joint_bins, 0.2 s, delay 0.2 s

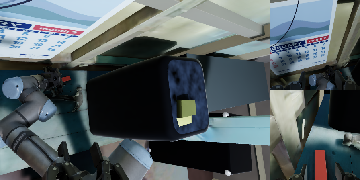R joints -54 -124 -105 -67 40 122, 612 -186 29, 22 -79 -57, -96 -27 0, 50. L joints -86 -63 -74 -85 80 9, 375 52 708, 73 -13 -67, -18 -98 -1, 54. Camera 429 209 1044, 10 -64 -76, -7 -76 64

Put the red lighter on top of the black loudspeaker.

128 127 128 129 128 128 148 128 128 128 128 128 128 157
